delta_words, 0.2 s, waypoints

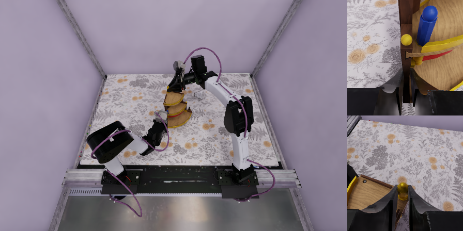R -38 628 550, -98 17 -13, -14 -2 99, 16. L -65 794 441, 24 23 95, 97 -1 -24, 10. Camera 858, -2 86 51, 100 2 0

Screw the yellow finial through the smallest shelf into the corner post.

R left 2 up 1 away 5 tipnear 2 cw 4 tipright 1 close 16 L close 10
